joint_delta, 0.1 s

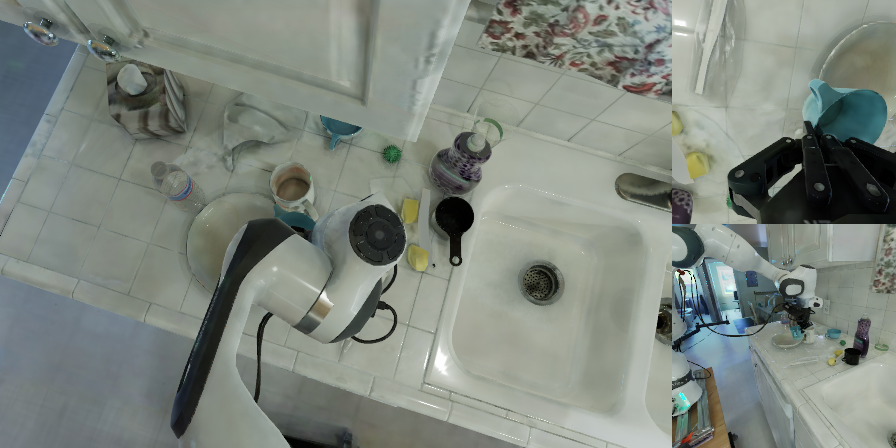R joints -29 19 17 -104 13 125 -20, 639 -102 343, 11 25 -96, -2 97 25, 4. Camera 489 -162 1191, 22 4 -97, 19 -98 0

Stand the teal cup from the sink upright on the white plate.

R523499523508484467460496
